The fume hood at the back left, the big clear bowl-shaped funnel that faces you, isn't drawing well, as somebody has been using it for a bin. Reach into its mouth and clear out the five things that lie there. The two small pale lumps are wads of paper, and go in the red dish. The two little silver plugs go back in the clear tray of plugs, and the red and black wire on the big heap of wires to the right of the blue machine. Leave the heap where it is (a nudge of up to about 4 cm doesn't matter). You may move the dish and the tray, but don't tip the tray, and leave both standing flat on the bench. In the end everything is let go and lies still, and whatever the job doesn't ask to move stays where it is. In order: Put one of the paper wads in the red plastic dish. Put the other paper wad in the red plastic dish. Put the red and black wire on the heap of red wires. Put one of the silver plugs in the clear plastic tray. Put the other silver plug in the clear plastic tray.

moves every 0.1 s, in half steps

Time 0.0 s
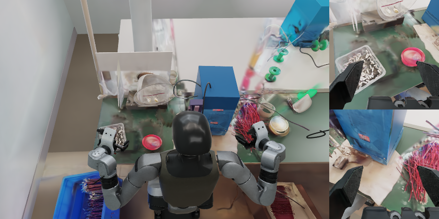C558 R588725359464558573590503543083e592718292 L454728352532558575593496464082e456723288

L499502510500500500460
L497506520500500500460
L496512530500500500466
L493516535500500500484
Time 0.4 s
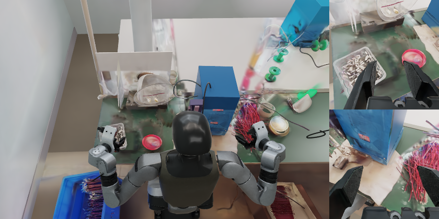C558 R588725359464558573590503543083e592718292 L454729355533558575593495463038e455724290

L489522533498500502494e490494511
L488524525e493494503
L494520515
L497514510
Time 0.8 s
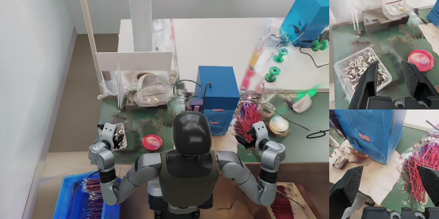C558 R588725359464558573590503543083e592718292 L452733359533559574593495463035e454724292

L497508504502500500494
L498502502502500502494
L498500502502500502486
L498500502502500502489
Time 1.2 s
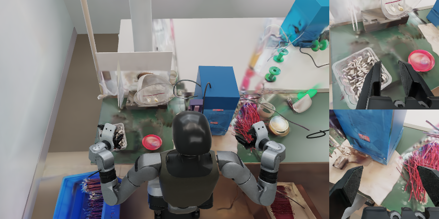C558 R588725359464558573590503543083e592718292 L452734360533558574593494463023e455724292

L496500501502500502484
L496500501500498502489
L498500502500498502486
L500500500500500502491
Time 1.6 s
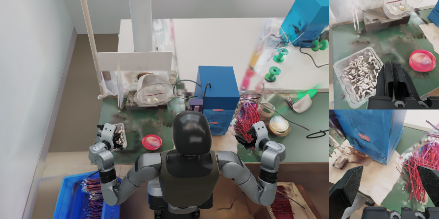C558 R588725359464558573590503543083e592718292 L452734360532559574593495464000e455724292

hold
hold
hold
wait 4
L514502516504502499534
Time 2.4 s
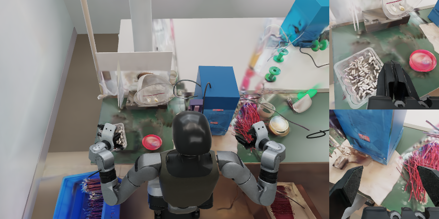C558 R588725359464558573590503543083e592718292 L452734360532558574593496463005e455725292

L530504533506504499534
L556510561510506499524
L573516580512506502507
L585520596516504504500
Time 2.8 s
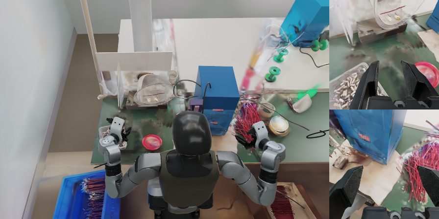C558 R588725359464558573590503543083e592718292 L461735372534552578592500460034e457729301

L590526602517500507500
L589528608517492511500
L589528610518484515500
L575530608517470523500
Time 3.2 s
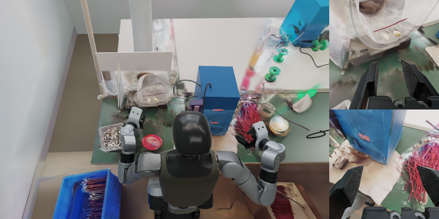C558 R588725359464558573590503543083e592718292 L476739392524545586594510468034e465736314

L565532607518458529500
L546526586515456533500
L531520565511456534500
L516510545508470527500
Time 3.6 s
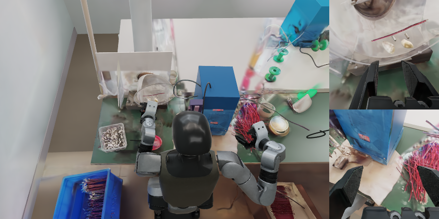C558 R588725359464558573590503543083e592718292 L482745406493541591596529495034e479740324

L513504536505482519500
L511496522504492511500
L516492513
L515486508
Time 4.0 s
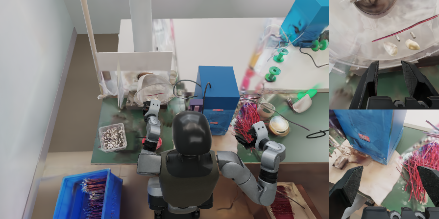C558 R588725359464558573590503543083e592718292 L482747408483540590594535502034e482740326

L515484508504504499500
L517484507504504499500
L517486507504504499500
L514490504
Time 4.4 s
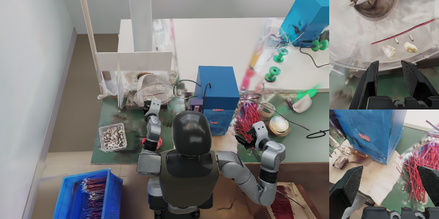C558 R588725359464558573590503543083e592718292 L483746409484539591594535502034e482739327

L508492503
L504494503
L502496500
hold
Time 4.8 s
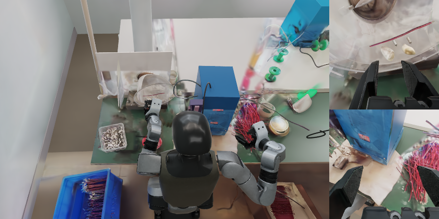C558 R588725359464558573590503543083e592718292 L483745409485538591594535501034e483739327

hold
hold
hold
L499502510
L495504519
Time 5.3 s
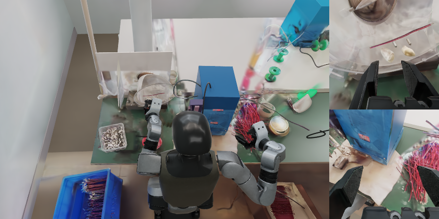C558 R588725359464558573590503543083e592718292 L484745410485537592594535501034e483739328

L491510531498500502500
L486518536
L487524532
L486528524496502499500
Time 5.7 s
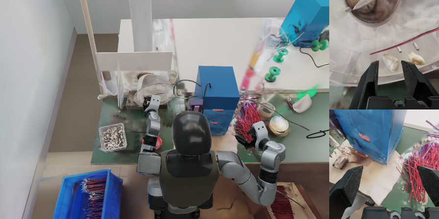C558 R588725359464558573590503543083e592718292 L482747416484538591593536501034e482738331

L490524515
L491518509
L491514503496498497496
L492512501
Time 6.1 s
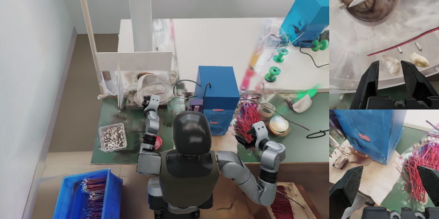C558 R588725359464558573590503543083e592718292 L481748418486537592593536500032e482737332

L490514499494498497487
L492514497496498499489
L494514497496498499483
L496514497496498499487
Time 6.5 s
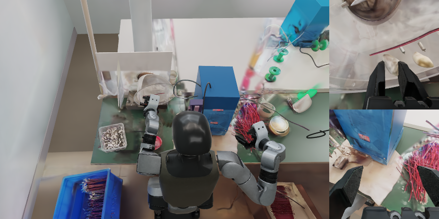C558 R588725359464558573590503543083e592718292 L480748418484537592593536501016e482737332

L498514498494500497484
L498514498494500497485
L498514498494500497485
L496512497
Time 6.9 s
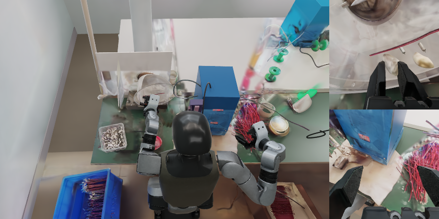C558 R588725359464558573590503543083e592718292 L480748418485536592593536501015e481737332

L497512495
L497512495
L497512495
L497512495
L499512496
L499512496
L497512495
L499512496
L499512496
L500500486494506499506
L504490476492514499500
L510488457486532496500
L516482446487548494500
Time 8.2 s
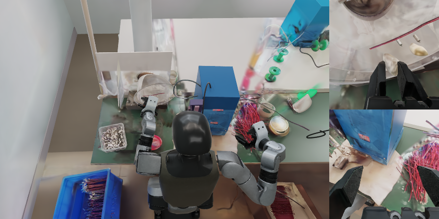C558 R588725359464558573590503543083e592718292 L480749413496544590593534487015e476737329

L523478427485560494500
L533476414485566492500
L538480392485568494500
L538486378487568494500
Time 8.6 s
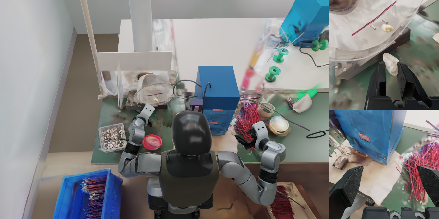C558 R588725359464558573590503543083e592718292 L484749395530556577582526449015e462733319

L538490368488564498500
L534494366488562502500
L522506376487554508500
L513516387488546512500
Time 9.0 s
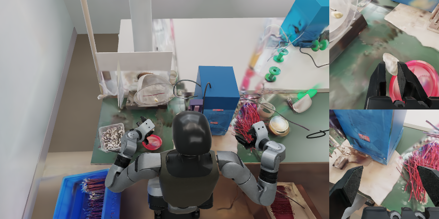C558 R588725359464558573590503543083e592718292 L488752370553566554558518421014e454727303

L501520423492530511500
L495520453497520510500
L490510484503508507500
L489504494503502505500
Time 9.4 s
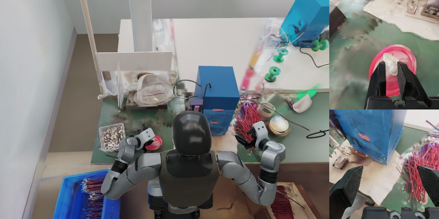C558 R588725359464558573590503543083e592718292 L488755362556569545548517414014e452724297

L494498501
L493498503
L493498503
L494498501
L494498501
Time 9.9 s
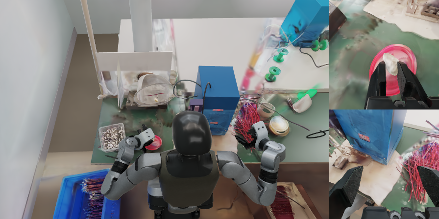C558 R588725359464558573590503543083e592718292 L488755362556569545548518414014e452723296

L496498501
hold
hold
hold
L502518498
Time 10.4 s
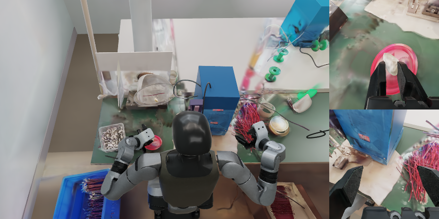C558 R588725359464558573590503543083e592718292 L487755362556569546548519414014e452723296

L507538497
L507534497498502500514
L505520497498502500513
L503506496498502500508
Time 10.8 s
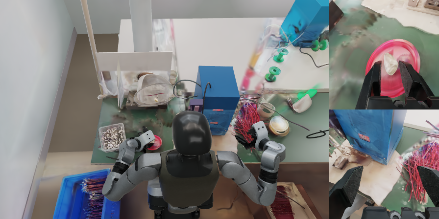C558 R588725359464558573590503543083e592718292 L488759362555569546548518414026e453724296

hold
hold
hold
L503482505501496494500
L502462510504490488500
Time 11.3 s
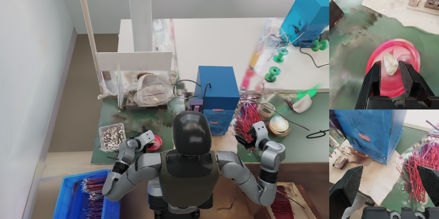C558 R588725359464558573590503543083e592718292 L488758362555569547549518415026e454725296

L507438537508476475500
L510428558512464463500
L508436584510452457500
L506450598506446456500
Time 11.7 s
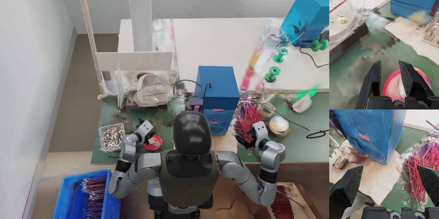C558 R588725359464558573590503543083e592718292 L490747374555552565571512430026e459731301

L504470606504442460500
L503488606500440462500
L503502602499440465500
L501506599500440470500
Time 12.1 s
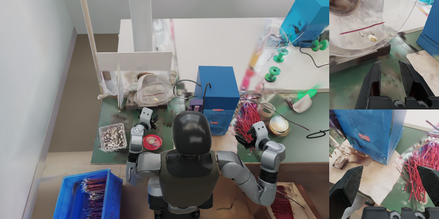C558 R588725359464558573590503543083e592718292 L491743394538538584592493462026e472740315

L497512589502442474500
L498512581503446478500
L500508565504462486500
L502504555503478494500
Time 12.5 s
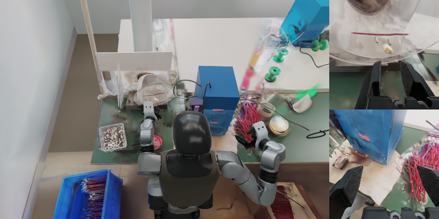C558 R588725359464558573590503543083e592718292 L490746407515534593598481491026e486741322

L504498531502492498500
L510494516
L513490506
L518488505504504501500
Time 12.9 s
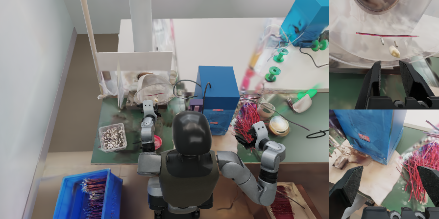C558 R588725359464558573590503543083e592718292 L488747409511535593598481495026e487741324

L518486505504504501500
L518486505504504501500
L516488504504504499500
L510490501
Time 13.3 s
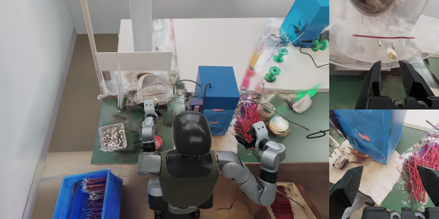C558 R588725359464558573590503543083e592718292 L490746410512534593598481494026e487741324

L506494501
L504496501
hold
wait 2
L502500510500502500505
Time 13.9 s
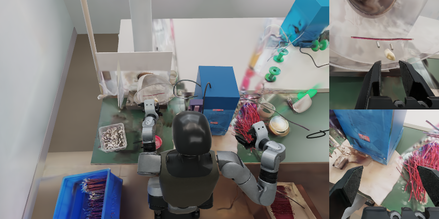C558 R588725359464558573590503543083e592718292 L490745410513533594598481493027e487740325

L503502521500502500505
L503510533
L503518537
L501526533
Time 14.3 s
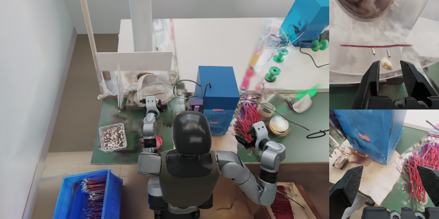C558 R588725359464558573590503543083e592718292 L492746416515532593598481491031e488739329

L500530526500498502500
L500526516
L501522510
L499512506500498502496
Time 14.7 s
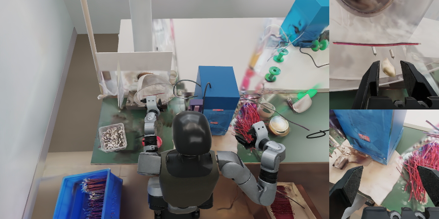C558 R588725359464558573590503543083e592718292 L492749419513531594598481492030e488738330

L500510502
L500512500496500501488
L500512498496500499489
L504512499496502499485
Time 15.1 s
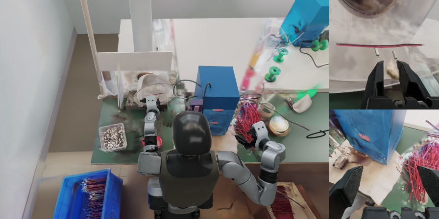C558 R588725359464558573590503543083e592718292 L491749419511531594598483494017e488738331

L506512499496502499489
L507512497496502499486
L507512497496502499489
L507510497494502499490
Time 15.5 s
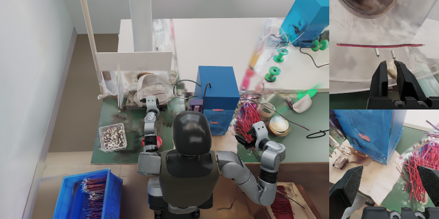C558 R588725359464558573590503543083e592718292 L491749420511531595598483494011e488738331

L507510497494502499490
L507510497
L505510497
L505510497
L505510497
L505510497
L505510497
L505510497
L505510497
L505510497
L502500484496510501506
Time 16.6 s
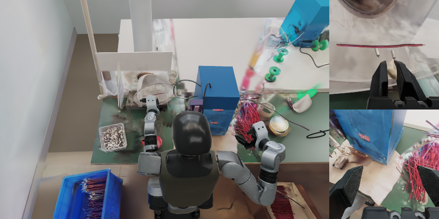C558 R588725359464558573590503543083e592718292 L491749419512531594598483493011e487738330

L502490474493516503500
L505484450491536507500
L503478436492548511500
L507476412493558517500
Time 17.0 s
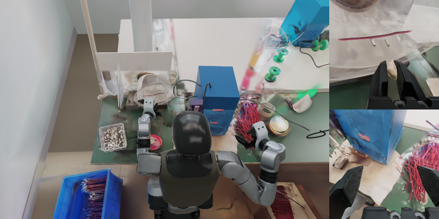C558 R588725359464558573590503543083e592718292 L492749410531540587595488472011e478739327

L518480393493564517500
L517486375493564521500
L518488367494564523500
L515496361498562528500
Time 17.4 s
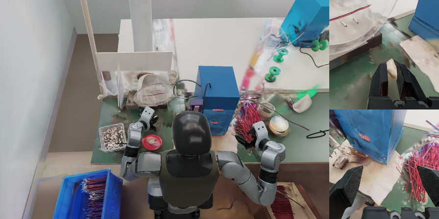C558 R588725359464558573590503543083e592718292 L493749387555552566578496438011e464735316

L511504360499560532500
L504512379501554535500
L497518398501550535500
L487520437504532527500
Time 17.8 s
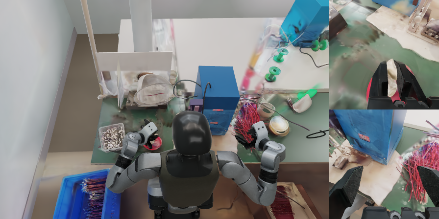C558 R588725359464558573590503543083e592718292 L494753365562566542553504415011e454728303

L483520463505520519500
L486508488506508511500
L486502500505502507500
L487498504505498505500
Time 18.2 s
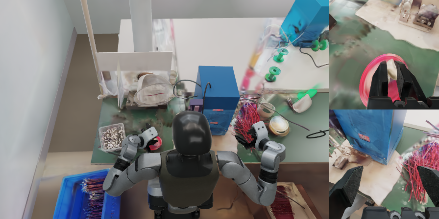C558 R588725359464558573590503543083e592718292 L494755361562568539546508412011e453726300

L487498504503496505500
L485498506503496505500
L487498504503496505500
L489496504
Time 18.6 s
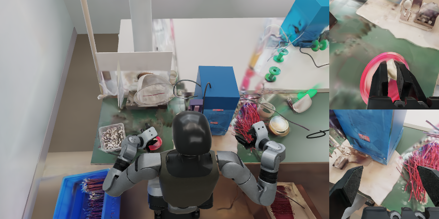C558 R588725359464558573590503543083e592718292 L493755361561569539547508412011e453726300

L493498505
L495498503
hold
hold
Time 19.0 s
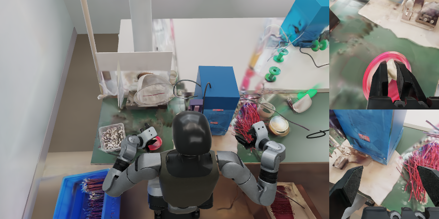C558 R588725359464558573590503543083e592718292 L492755362560569541547510413011e453725300

hold
hold
L500520500
L500538500
L502534498498502500516
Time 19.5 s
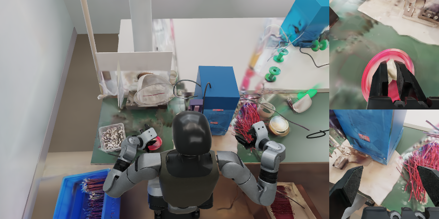C558 R588725359464558573590503543083e592718292 L492758362560569541548510413013e453726299

L502518498498502500516
L502504498500502498510
hold
hold
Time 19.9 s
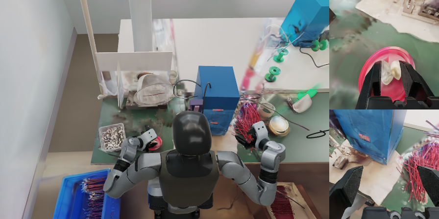C558 R588725359464558573590503543083e592718292 L492760362560569540547510412026e453726299

hold
hold
L501482504504502503500
L499464508509504505500
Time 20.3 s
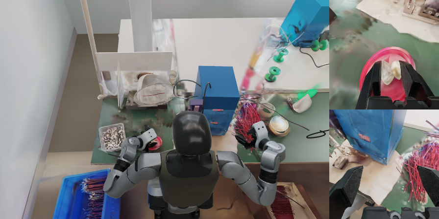C558 R588725359464558573590503543083e592718292 L492758362560569541547512412026e453726300

L491436533524508514500
L484420554537512522500
L475416583546510529500
L469422601550506534500
